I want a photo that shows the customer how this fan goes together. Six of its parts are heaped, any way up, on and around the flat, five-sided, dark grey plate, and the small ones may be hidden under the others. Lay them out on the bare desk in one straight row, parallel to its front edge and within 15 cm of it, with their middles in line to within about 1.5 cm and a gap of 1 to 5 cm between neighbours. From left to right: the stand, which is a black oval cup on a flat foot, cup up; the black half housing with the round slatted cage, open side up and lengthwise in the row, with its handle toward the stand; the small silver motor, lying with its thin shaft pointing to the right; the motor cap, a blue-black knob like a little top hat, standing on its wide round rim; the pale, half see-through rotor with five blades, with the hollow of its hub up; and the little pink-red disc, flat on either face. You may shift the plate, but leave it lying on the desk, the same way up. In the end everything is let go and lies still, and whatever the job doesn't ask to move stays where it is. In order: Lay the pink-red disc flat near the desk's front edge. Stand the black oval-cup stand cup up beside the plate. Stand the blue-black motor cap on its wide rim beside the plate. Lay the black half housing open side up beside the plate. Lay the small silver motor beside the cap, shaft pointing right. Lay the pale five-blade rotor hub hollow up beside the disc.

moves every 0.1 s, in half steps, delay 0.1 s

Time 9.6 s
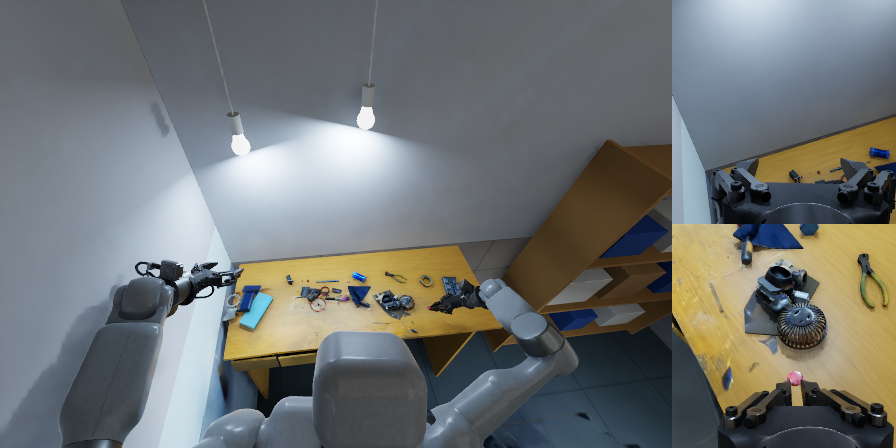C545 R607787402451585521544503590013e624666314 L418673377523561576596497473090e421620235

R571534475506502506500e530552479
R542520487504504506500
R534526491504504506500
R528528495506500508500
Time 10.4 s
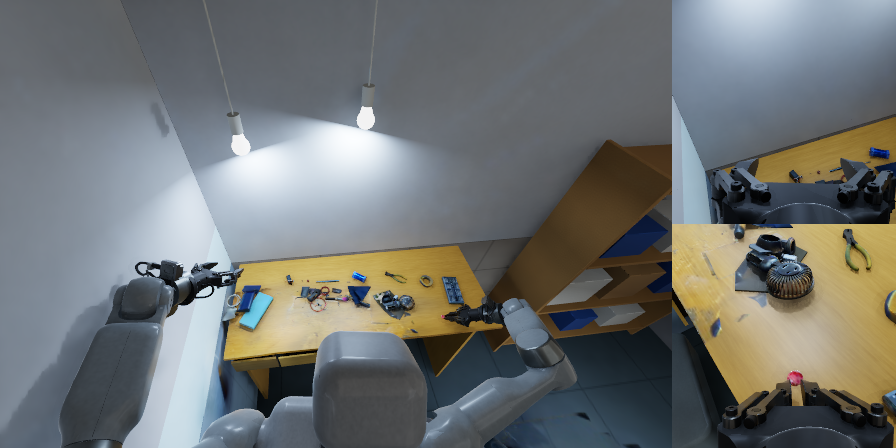C545 R623798397444578527545501589012e630681311 L418673377523561576596497473090e421620235

R512518498
R502516502
R498516502
R498514504
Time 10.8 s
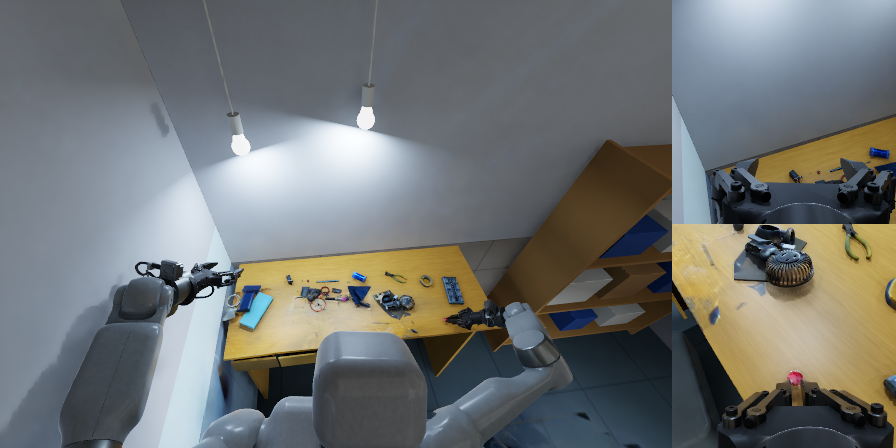C545 R625800396444578528546501589012e630684312 L418673377523561576596497473090e421620235

R500510502
R498508504
R498508506
R498504504502500500514e504508494
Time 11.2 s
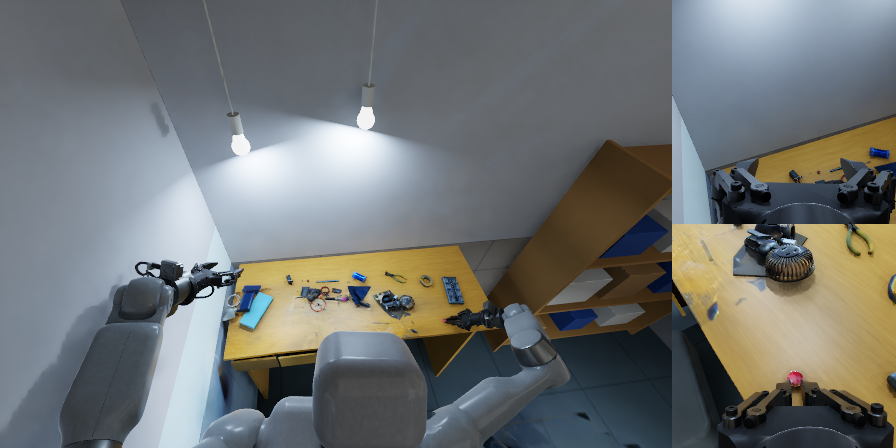C545 R625803396444578528546501589012e630685313 L418673377523561576596497473090e421620235

R500502504502500500512e506506492
R500500502502502502509
hold
hold
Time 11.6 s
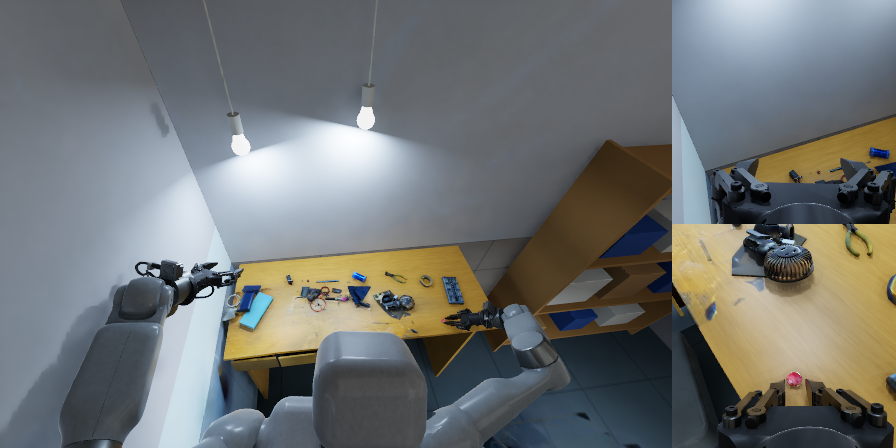C545 R625803397444578528546501589023e630686312 L418673377523561576596497473090e421620235

hold
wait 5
R502486500
R506472498
R514452494
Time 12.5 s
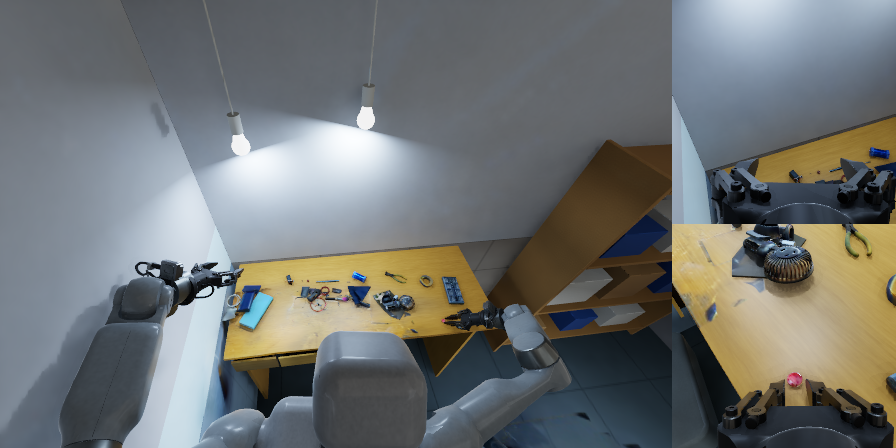C545 R625801397444578528546501589024e631684310 L418673377523561576596497473090e421620235

R518440492
R500442502494514494507
R482450510488526488507
R446450517490524490513
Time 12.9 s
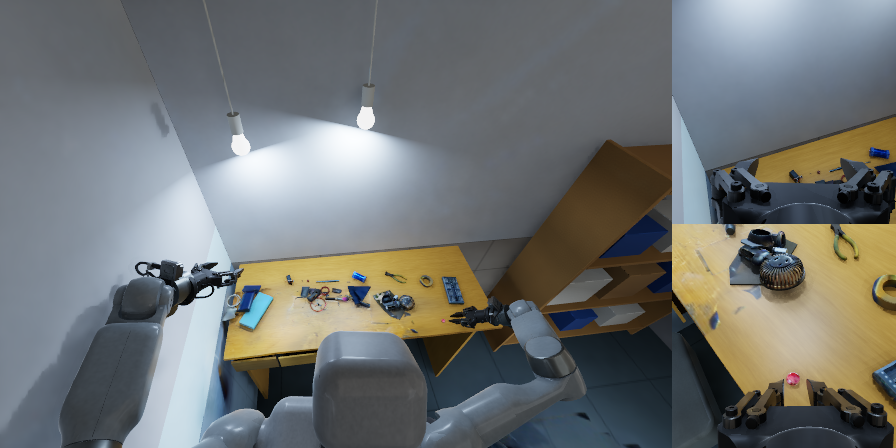C545 R626793395451582529555504583029e632677304 L418673377523561576596497473090e421620235

R432456523494520492509
R434466519494516494506
R434472521494514494509
R430478523496514492508e494480494
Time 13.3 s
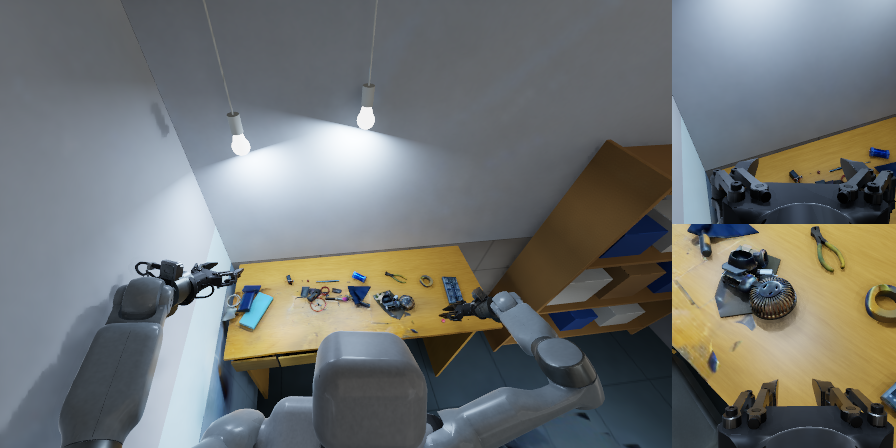C545 R616787399459586531566504575039e632669300 L418673377523561576596497473090e421620235

R426480520496514492505e494482498
R419478524496514496509
R422482522496514494508
R424486522496512492506
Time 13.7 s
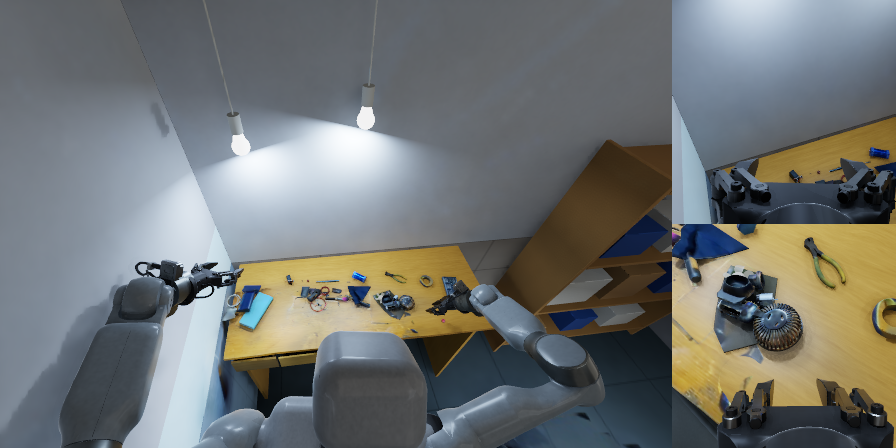C545 R603784403468589532575503566049e630664301 L418673377523561576596497473090e421620235

R422492518494512494509
R424494520496512494508
R424496520496512494505e449460555
R424500518494514494506e437454563
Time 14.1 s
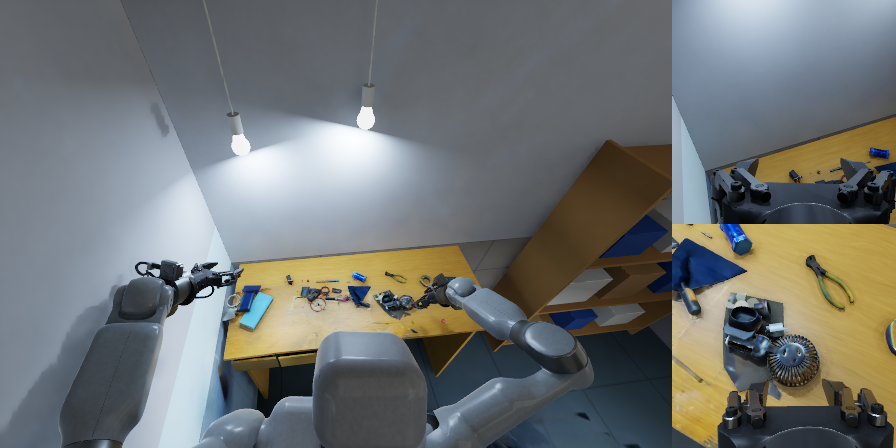C545 R588782408475591533583502556059e624660308 L418673377523561576596497473090e421620235

R430502519494514488505
R428502518496514490500
R428504518496514492500
R438508515496514492500e421466558
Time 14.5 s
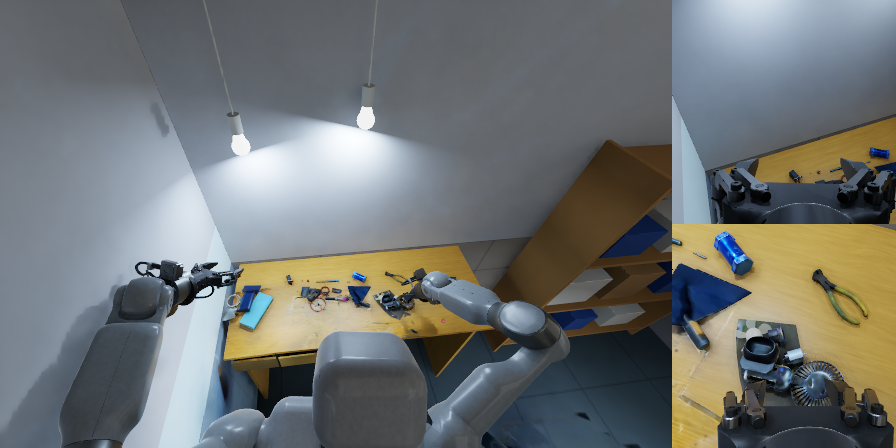C545 R573782413486593534590498543064e611653320 L418673377523561576596497473090e421620235

R448510513498510492500e419464552
R466508509498508490500
R476508505498506494500
R478508508498508496500
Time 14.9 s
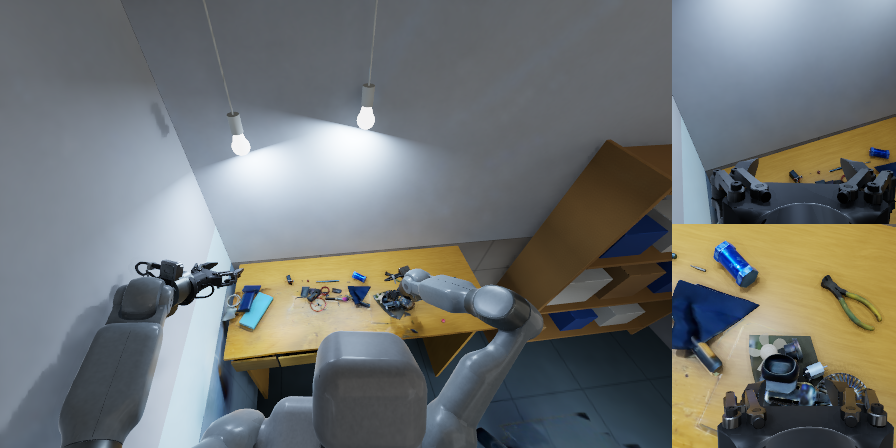C545 R566783415492594533593495537064e601649328 L418673377523561576596497473090e421620235

R484510510500512496500e451488525
R486510508500510496500e450486523
R494508506500508494500
R494508508500508494500
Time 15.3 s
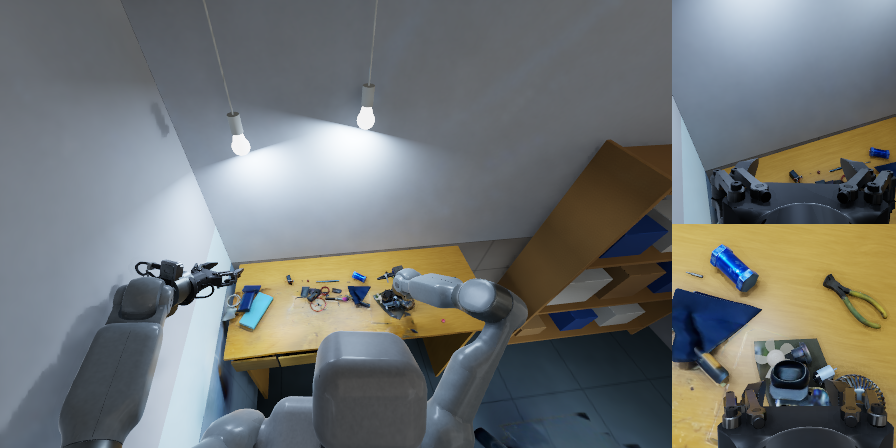C545 R562785416496594533595493529064e594648332 L418673377523561576596497473090e421620235

R492508506500508496500
R488508508500506496500
R492504506
R496500504
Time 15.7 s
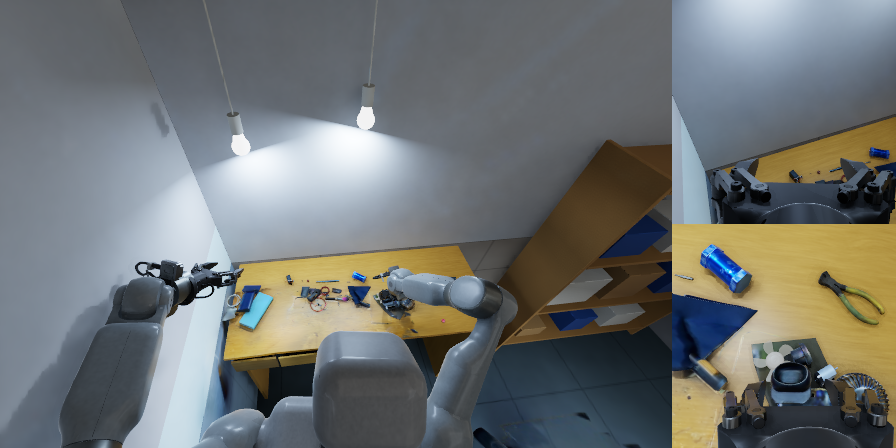C545 R561787416501595533597491524064e590648335 L418673377523561576596497473090e421620235

hold
R502498504
R502498504
hold
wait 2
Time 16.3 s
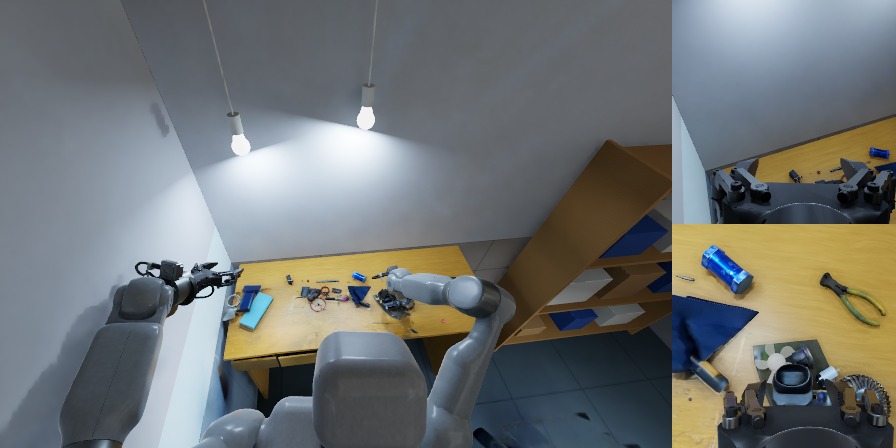C545 R561787417501594533597490524064e589649335 L418673377523561576596497473090e421620235

R500524508500496506500
R500550514498492510500
R506554506496496506500
R508544502
R502526500
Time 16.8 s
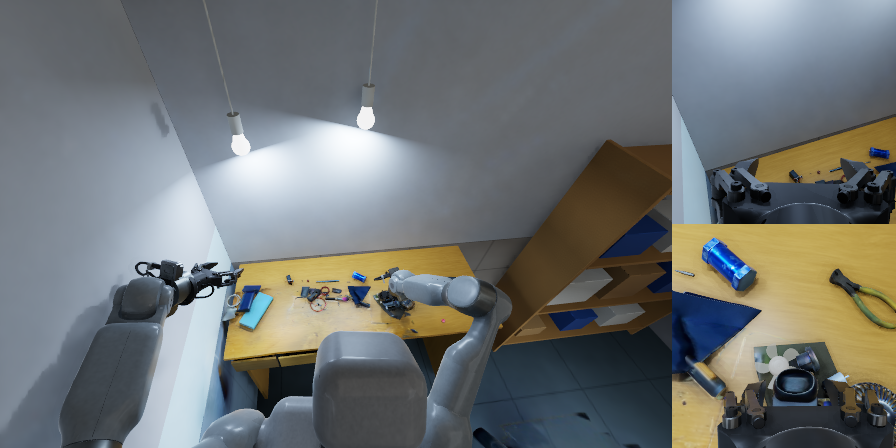C545 R560795419496595532596495528064e590654338 L418673377523561576596497473090e421620235

R500516500
R498506500500500500494
R498502500500500500494
R498502500500500500488
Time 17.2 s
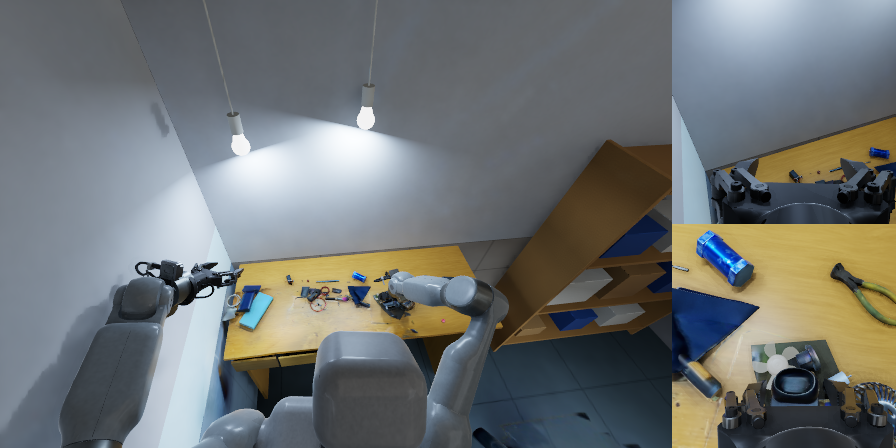C545 R561797419496595532596495528061e590656339 L418673377523561576596497473090e421620235

R498502498500500500488
R498502498500500500488
R498500498500500500488
R498500498500500500488
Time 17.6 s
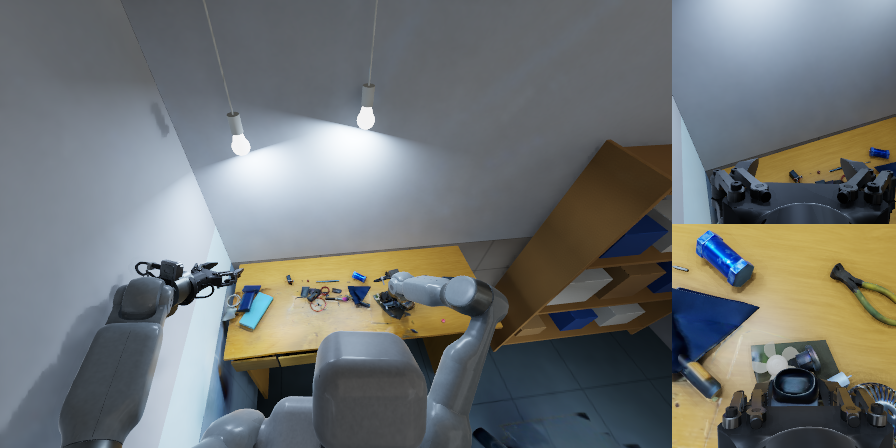C545 R561797419496595532596494528049e590656339 L418673377523561576596497473090e421620235

R498500498500500500488
R500500500500500500494
R500500500500500500494
R500490500500500500494
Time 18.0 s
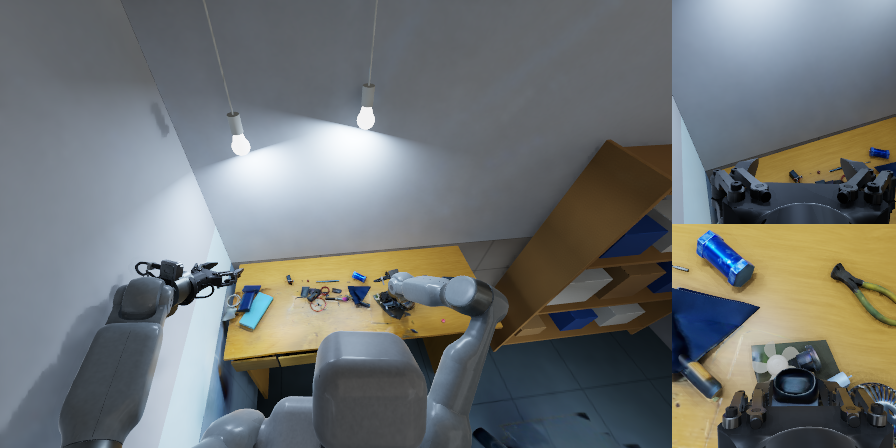C545 R560797419496595532596494528048e590655339 L418673377523561576596497473090e421620235

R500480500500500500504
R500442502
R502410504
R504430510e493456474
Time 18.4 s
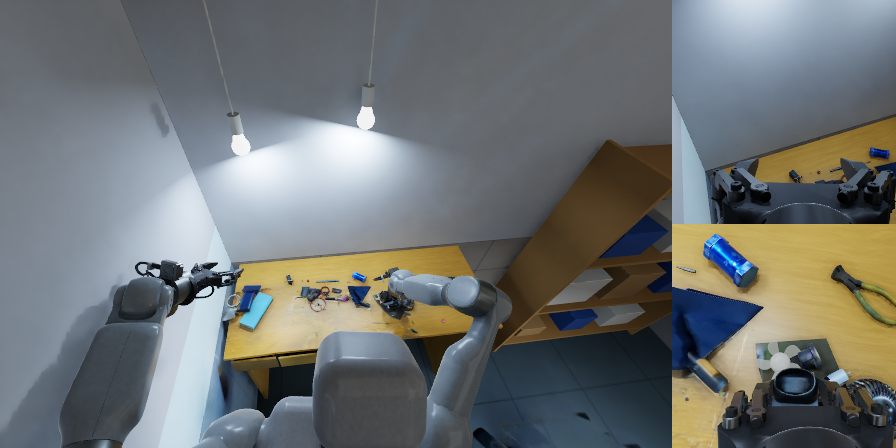C545 R560791418496595531596495528048e590652337 L418673377523561576596497473090e421620235

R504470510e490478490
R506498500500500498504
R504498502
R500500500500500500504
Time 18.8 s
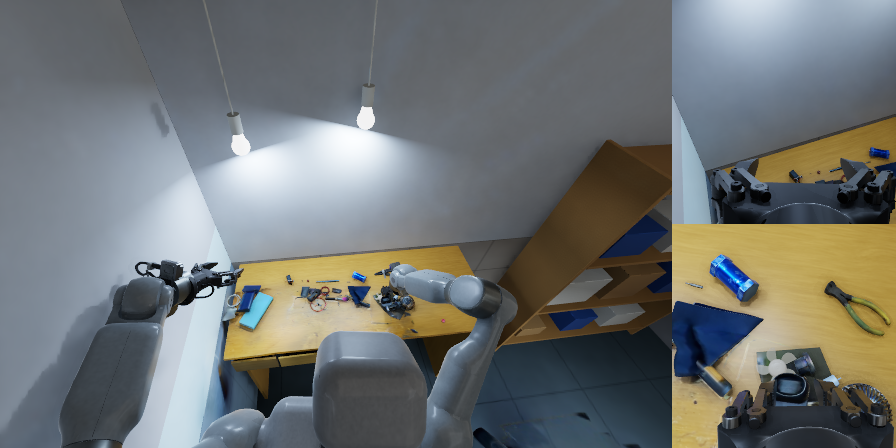C545 R560785419496595532596495528039e589648334 L418673377523561576596497473090e421620235

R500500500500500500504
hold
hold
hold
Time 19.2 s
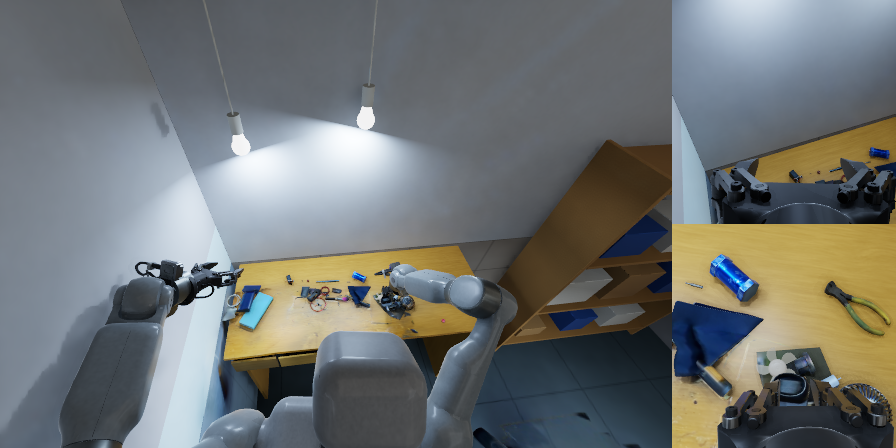C545 R560785419496595532596495528033e589647334 L418673377523561576596497473090e421620235

R500500500500500500514
R498504492502506492523
R498508488502510486519
R490510484500508486509
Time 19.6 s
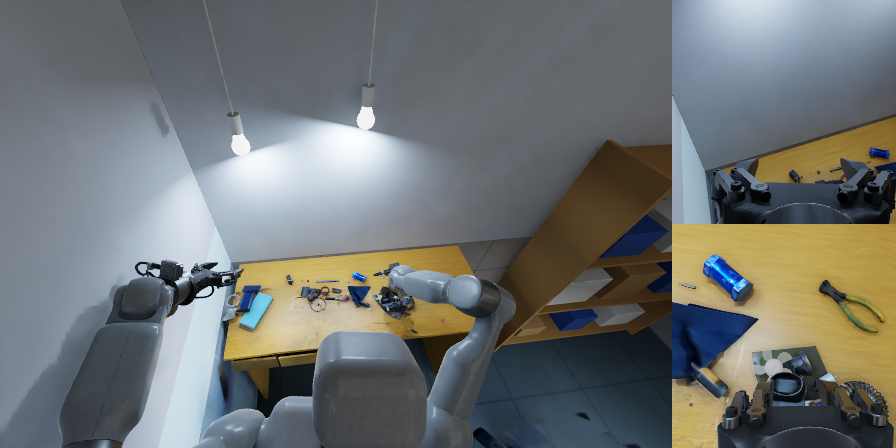C545 R561785418502594533597490523054e587647335 L418673377523561576596497473090e421620235

R488506490502506490500
R490512490502506490509e496512512
R494514490502508488509e502522514
R490518488502510490507
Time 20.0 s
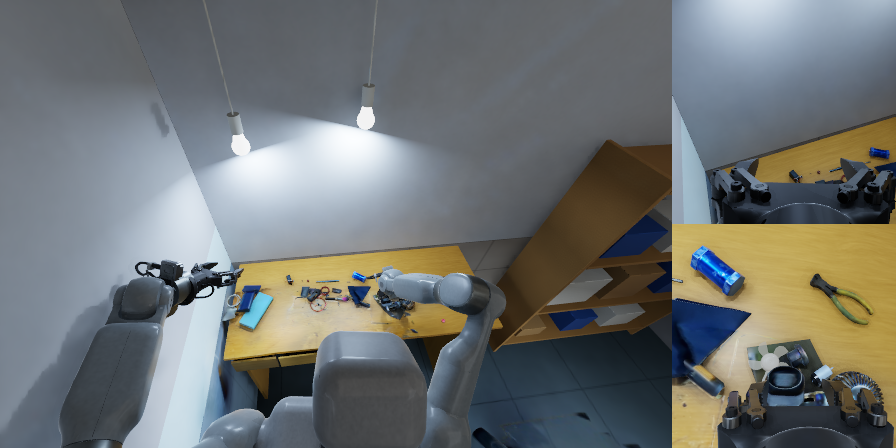C545 R561786417512593534597481518060e583647337 L418673377523561576596497473090e421620235

R490516488500508490500
R490510492500502494500e506518510
R492504500e518516504
R496504498
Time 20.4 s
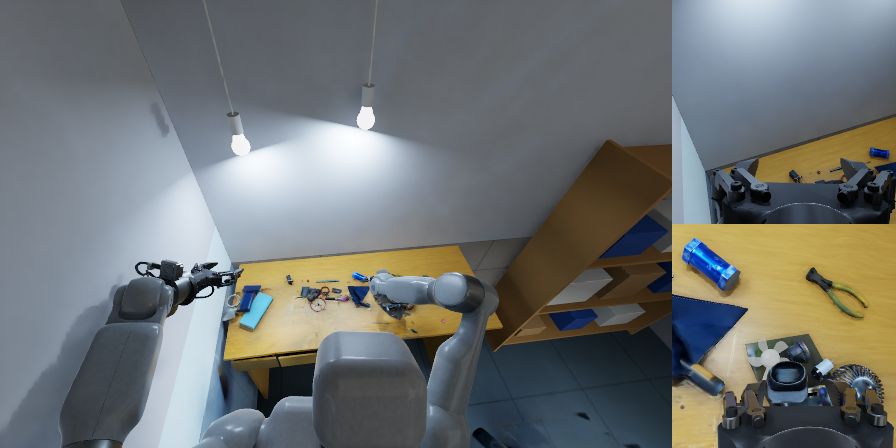C545 R559788415518592535596476513065e582650340 L418673377523561576596497473090e421620235

hold
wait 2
R504526504500500494500
R508552510500502488500
R504554506500500490500e503558530
